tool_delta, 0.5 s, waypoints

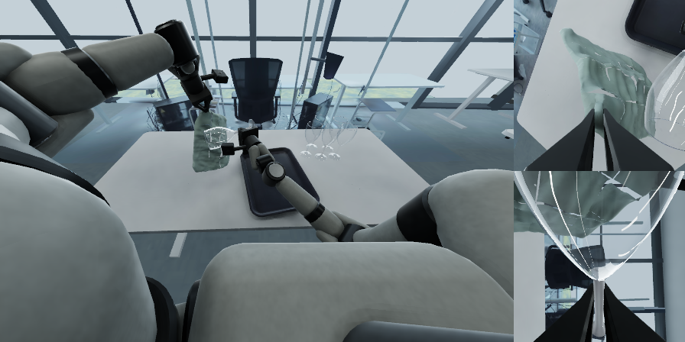R -65 305 521, -48 -1 88, 0 -100 -1, 9. L -192 225 540, 2 91 42, 53 35 -77, 8. Base. Camera 547, 0 72 69, 100 0 0

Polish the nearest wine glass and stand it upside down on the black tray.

R456489493500493454491 L500500500500500500492 B500500500
